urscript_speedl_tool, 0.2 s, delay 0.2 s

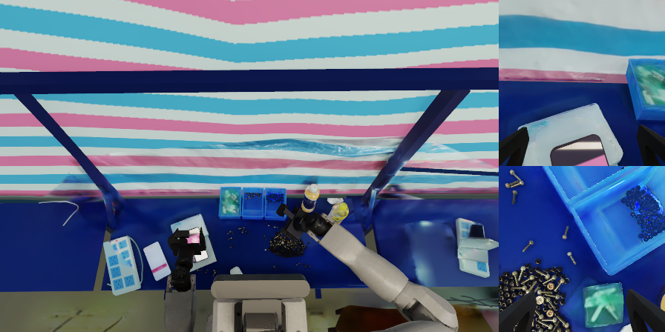R 150 1321 417, -41 86 30, 54 -4 84, 73. L -235 1280 374, -1 39 92, 100 -2 2, 89. Camera 1421, 0 89 46, 100 0 0

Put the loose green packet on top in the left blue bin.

speedl(in_tool([-0.031, 0.028, 0.033, 0.06, -0.12, -0.06]), a=5) # right
rq_move(47) # right
speedl(in_tool([0.000, 0.000, 0.000, 0.00, 0.00, 0.00]), a=5) # left
rq_move(3) # left
